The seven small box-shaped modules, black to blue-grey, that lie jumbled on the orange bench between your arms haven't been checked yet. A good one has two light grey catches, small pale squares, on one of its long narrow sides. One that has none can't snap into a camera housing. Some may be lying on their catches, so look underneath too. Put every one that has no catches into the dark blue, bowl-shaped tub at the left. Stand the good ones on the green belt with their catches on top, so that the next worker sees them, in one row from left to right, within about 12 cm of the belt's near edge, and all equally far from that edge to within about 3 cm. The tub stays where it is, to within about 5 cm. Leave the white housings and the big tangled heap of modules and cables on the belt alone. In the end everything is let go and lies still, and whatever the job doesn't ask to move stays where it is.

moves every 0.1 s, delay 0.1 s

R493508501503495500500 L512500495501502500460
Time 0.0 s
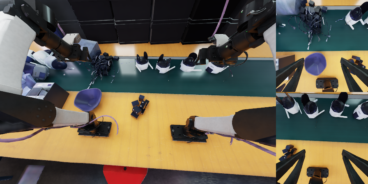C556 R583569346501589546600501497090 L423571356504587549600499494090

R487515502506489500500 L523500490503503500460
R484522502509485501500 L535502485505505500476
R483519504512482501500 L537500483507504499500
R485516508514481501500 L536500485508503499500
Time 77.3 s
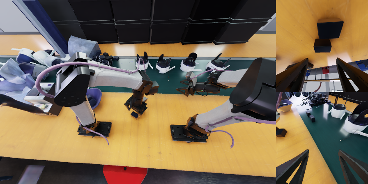C556 R567616347429551549558502582073 L490630300481594473584501445068

L501526499494501503500
L503525500494500501500
L504524500494500500500
L504520500494500499500
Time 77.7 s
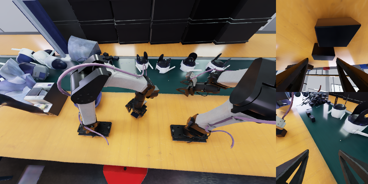C556 R567616347429551549558502582073 L489637299474591468583505445068

L504516501495500498500
L504510501497500497500
L504505501498500497500
L504503501498500497500
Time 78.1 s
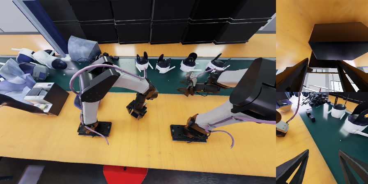C556 R567616347429551549558502582073 L489642299472589465583504445068

L503502501498500497500
L502502501498500497500
L502502501499500497500
L502502501499500498474
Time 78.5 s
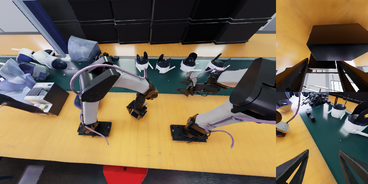C556 R567616347429551549558502582073 L490642299473589464583503445068

L501501500499501499474
L499501499499501500485
L499500500500500500492
L499501500500500500492
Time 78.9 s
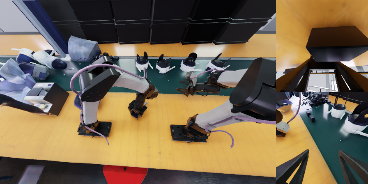C556 R567616347429551549558502582073 L490642299474590464583501444052

L499501500500500500492
L499487500
L499473499
L499460503504501497490
L499449507509502494490
L498456514515504490490
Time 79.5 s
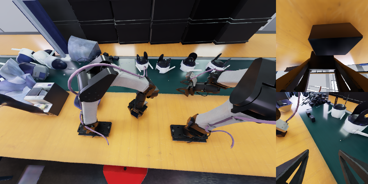C556 R567616347429551549558502582073 L491638299476590464583500444052

L496469519519505489490
L494484523522506489490
L494493526523506488490
L499495530525506485490
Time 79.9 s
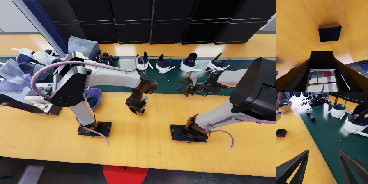C556 R567616347429551549558502582073 L490629303486597479581499441052

L504494533526506482490
L507493535527506480490
L509493537527506480490
L510492538527506479490
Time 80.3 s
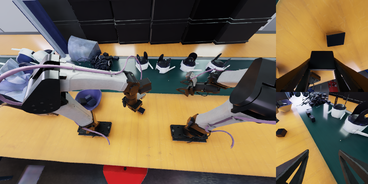C556 R567616347429551549558502582073 L488630310500600498577499436052

L511491538527505478490
L512490538527506477490
L514488539527506477490
L517486539526506477490
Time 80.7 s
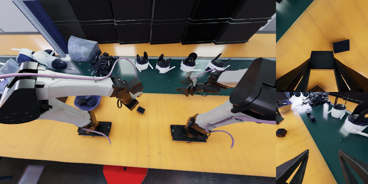C556 R567616347429551549558502582073 L486631317517597517573499432052

L518484537525505478490
L518483532522504480490
L518481529520503482490
L517480527518503483490
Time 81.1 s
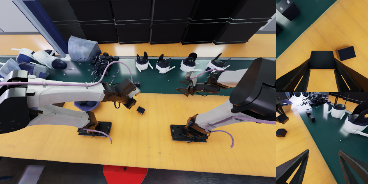C556 R567616347429551549558502582073 L487632324532590530570499428052

L516480525517503484490
L515480523516503484490
L515480522515503484490
L515479519513502486490
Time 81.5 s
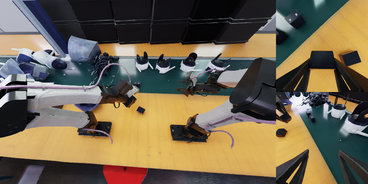C556 R567616347429551549558502582073 L487633328539584537568501427052

L515479516511501488490
L515478513509501490490
L513480511508500491490
L511482510507500492490
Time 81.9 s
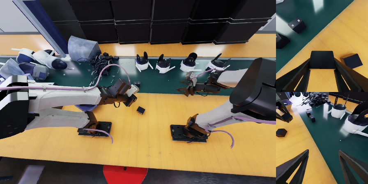C556 R567616347429551549558502582073 L488632330544580540567501426052

L510482509507500492490
L509484508506500493490
L506490506504500495490
L503496503502500498490
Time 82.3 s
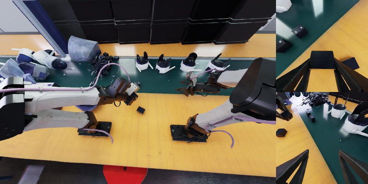C556 R567616347429551549558502582073 L491628332549576544567501425052

hold
hold
hold
hold
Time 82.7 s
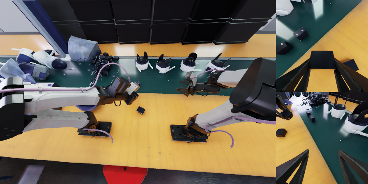C556 R567616347429551549558502582073 L491627333550574545567500426052

L506498506503500497490
L513494511506500494490
L519502517510501489490
L523510521512502486490
L520519519514502483490
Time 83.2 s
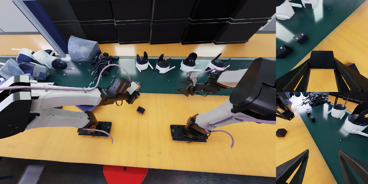C556 R567616347429551549558502582073 L494629335553570548566501425052

L520514517516502481490
L521499516517502480490
L521489516516502481490
L521483516514502483490
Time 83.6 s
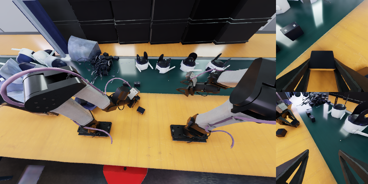C556 R567616347429551549558502582072 L495642337559562552566501424052

L516488512511501487490
L511494508508501490490
L508497505506501492490
L506499504505501494490
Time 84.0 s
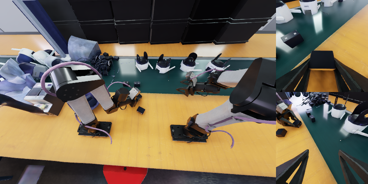C556 R567616347429551549558502582072 L499641340565552556565501424052

L505500504504501494490
L505501503504501495490
L504502503503500496490
L503499502503500496490
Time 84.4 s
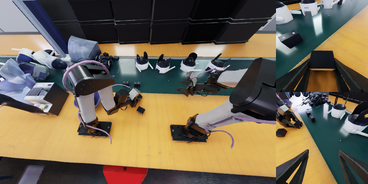C556 R567616347429551549558502582072 L499643340567548557565500424052

L503499501502500497490
L502499501
L502499500
hold
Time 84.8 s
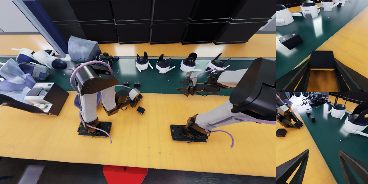C556 R567616347429551549558502582072 L500643341568545558565500424052

hold
hold
hold
hold
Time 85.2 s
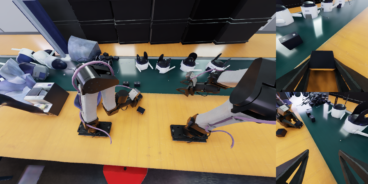C556 R567616347429551549558502582072 L500643341568545558565500424052

hold
hold
L500500500499500500520
L500500500499500500520
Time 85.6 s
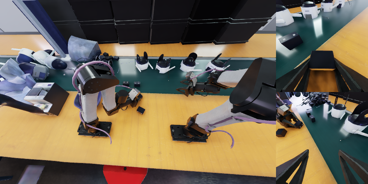C556 R567616347429551549558502582072 L500643341568545558565500424054

L500500500499500500515
hold
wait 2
L500495500497501504500
L500489500495501507500
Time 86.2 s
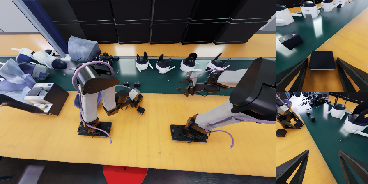C556 R567616347429551549558502582072 L500643341568545558565500424070

L501485500490501512500
L499492499485501519500
L493506495479501526500
L487518489475501531500
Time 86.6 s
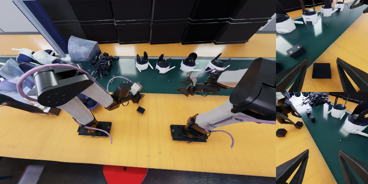C556 R567616347429551549558502582072 L504630344567548557565500424070

L482525485473501533500
L480523484473501533500
L481517485474501532500
L482511486475501530500
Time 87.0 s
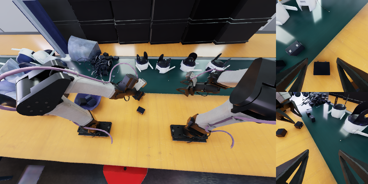C556 R567616347429551549558502582072 L504630344553573544564500424070

L482513485475501530500
L479515483475501531500
L479514483475502531500
L480510484476502530500
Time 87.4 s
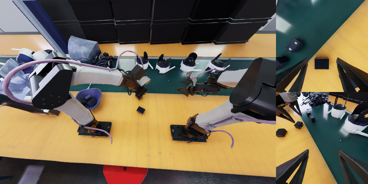C556 R567616347429551549558502582072 L504630344534590529564500424070

L480508484477502529500
L479507484477502529500
L478507483476502529500
L478506483476502529500
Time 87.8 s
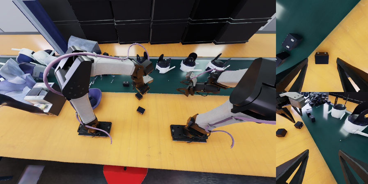C556 R567616347429551549558502582072 L504630344513599511564500423070

L478505483476502529500
L477503482476502530500
L477501482481502524500
L476500481486502518500
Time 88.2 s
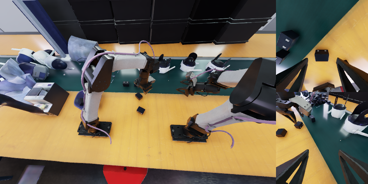C556 R567616347429551549558502582072 L504631344493600495564500423070

L476498481490502513500
L482498486493502509500
L486499490494502507500
L488499492495501506500
